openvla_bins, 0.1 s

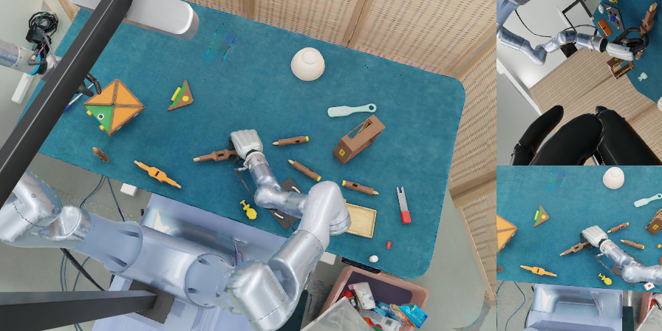R -50 -38 1274, -62 34 71, -21 -94 27, 11, tips -18 93 110, -40 103 141, -39 76 93, -50 75 74, -64 75 60. L -403 -191 1047, 91 42 0, 14 -30 94, 31, tips 12 93 122, 34 116 149, 30 72 85, 43 79 70, 57 75 56. Camera 1224, 0 -30 -95

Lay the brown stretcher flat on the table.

128 129 130 125 128 128 0 128 128 128 128 128 128 128 128 128 128 128 128 128 128 128 128 128 128 128 128 128 88 128 128 128 128 128 128 128 128 128 128 128 128 128 128 128
